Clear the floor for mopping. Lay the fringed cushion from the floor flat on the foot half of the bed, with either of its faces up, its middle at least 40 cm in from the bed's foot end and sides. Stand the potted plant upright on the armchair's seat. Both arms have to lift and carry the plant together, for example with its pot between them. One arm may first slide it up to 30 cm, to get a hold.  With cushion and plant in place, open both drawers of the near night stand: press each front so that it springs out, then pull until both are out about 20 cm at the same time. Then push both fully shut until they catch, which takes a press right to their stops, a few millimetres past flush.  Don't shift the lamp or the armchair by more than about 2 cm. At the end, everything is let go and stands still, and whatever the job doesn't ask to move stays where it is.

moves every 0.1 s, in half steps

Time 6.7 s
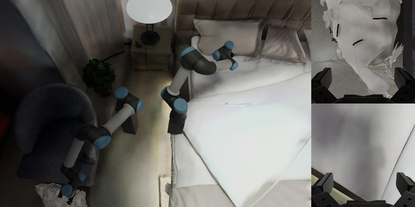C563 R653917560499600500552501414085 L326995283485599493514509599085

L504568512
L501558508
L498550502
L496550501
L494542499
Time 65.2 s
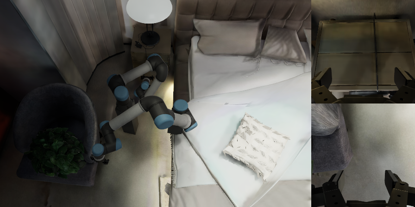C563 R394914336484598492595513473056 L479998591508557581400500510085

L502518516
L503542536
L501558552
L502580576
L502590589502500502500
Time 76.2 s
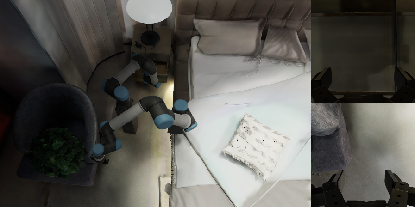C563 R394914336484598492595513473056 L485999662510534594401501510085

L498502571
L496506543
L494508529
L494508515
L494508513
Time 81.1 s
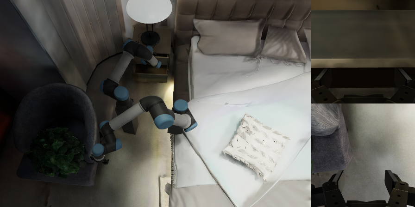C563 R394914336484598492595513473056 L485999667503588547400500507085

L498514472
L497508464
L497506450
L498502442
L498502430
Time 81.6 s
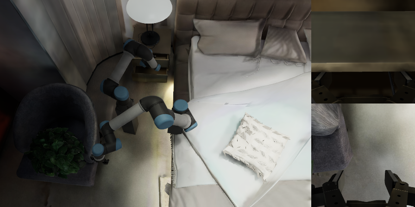C563 R394914336484598492595513473056 L484999657503588547400500507085

L498500424
L499500419
L499500417
L499500421
L498498426
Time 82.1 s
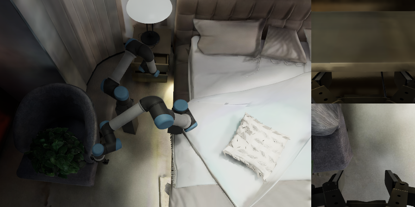C563 R394914336484598492595513473056 L482999640503588547400500507085

L500498439
L501498447
L501498464
L502498471
L502498488
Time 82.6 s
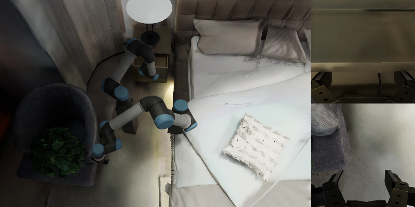C563 R394914336484598492595513473056 L482999630503588547400500507085

L503500494
L504498497
L504498497
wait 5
L501488494
L500478486
L499458462
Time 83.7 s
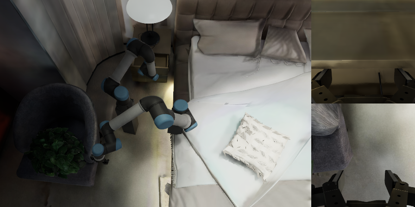C563 R394914336484598492595513473056 L482999628503588547400500507085

L496446442
L496454424508500499500
L495470420516500498500
L495492436528502496500
L496504454532502498500
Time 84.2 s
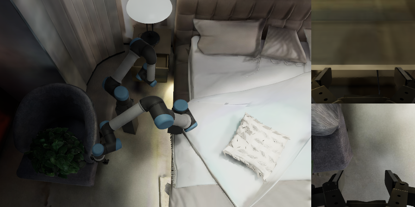C563 R394914336484598492595513473056 L481993613505582557400501507085

L496518472538502497500
L497522476538500499500
L495528480540502499500
L496530484542502498500
L497538492548502497500
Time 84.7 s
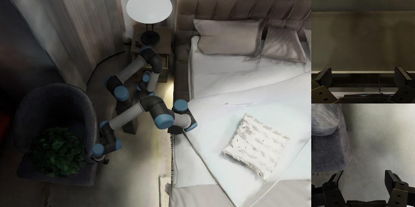C563 R394914336484598492595513473056 L481997609508559581400501509085

L498544498552502497500
L499558520544502498500
L499566538534502497500
L501552554518500500500
L500532557506500501500
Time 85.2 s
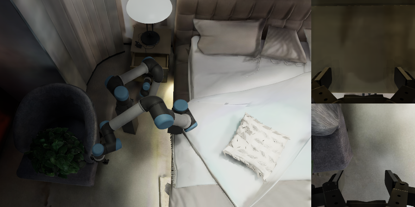C563 R394914336484598492595513473056 L482999616510534594401501510085

L496514547
L497508537
L498502533
L499502536
L501502554
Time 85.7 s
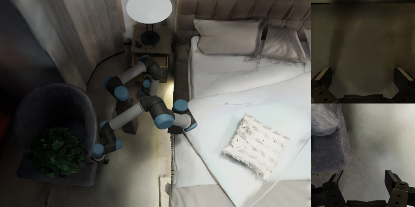C563 R394914336484598492595513473056 L482999624510534593401500510085

L502500572
L504498586
L504498590
L504498590
L505498592
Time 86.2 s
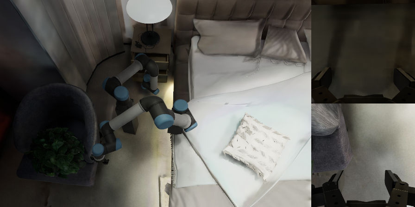C563 R394914336484598492595513473056 L484999643510535593401500510085

L504498590
L502498591
L501502579
L499502567
L500504559
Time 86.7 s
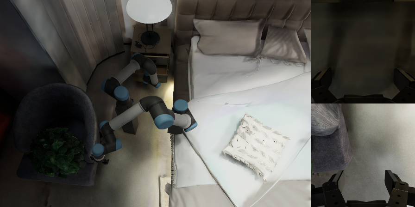C563 R394914336484598492595513473056 L485999661510534593401500510085

L500504557
L499504551
L498504545
L496504531
L495504523
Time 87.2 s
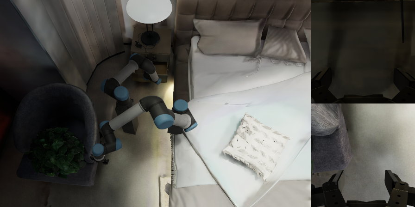C563 R394914336484598492595513473056 L486999671510534593401500510085

L496506515
L496506515
L495506511
L493504511
L495504507
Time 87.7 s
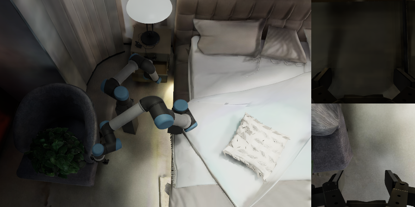C563 R394914336484598492595513473056 L486999673510534593401500510085

L495504505
L492504487
L492504473
L490504441
L491502420
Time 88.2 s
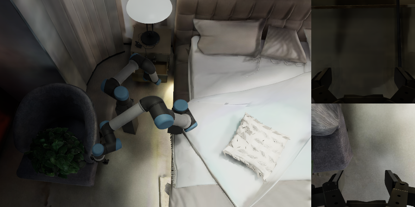C563 R394914336484598492595513473056 L485999666510534593401500510085

L491502388
L491502372
L491506360
L491508360
L491514360
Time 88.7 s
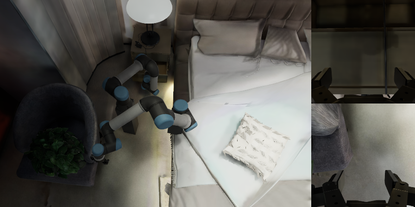C563 R394914336484598492595513473056 L483999636510534594401500510085

L489522358
L489538360
L489550364
L490570398
L491582433
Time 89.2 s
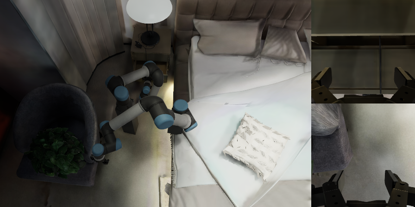C563 R394914336484598492595513473056 L481999608510534594401501510085

L492574473
L494556489
L496528501
L496514499
L496504499
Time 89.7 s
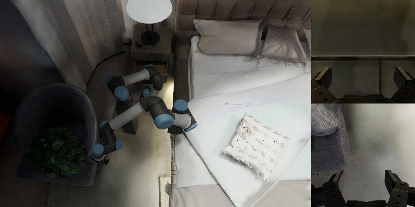C563 R394914336484598492595513473056 L481999606510534593401500510085

L496504499
L496504501
L496504501
L498504500
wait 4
L498512502
L499524506
L501552520
L503570534
